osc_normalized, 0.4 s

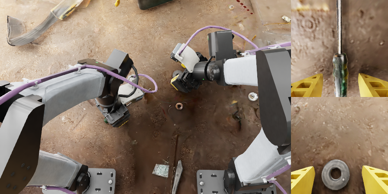R 336 -76 18, 34 60 -73, 86 -51 -2, 59. L 198 127 16, -4 4 -100, -77 -63 1, 42. Camera -5 -12 683, 36 6 -93, 2 -100 -6

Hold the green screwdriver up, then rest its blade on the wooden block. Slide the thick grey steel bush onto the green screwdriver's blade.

[-0.006, -0.003, 0.001, 0.000, 0.000, 0.000, -0.26, 0.000, 0.000, 0.000, 0.000, 0.000, 0.000, 0.11]
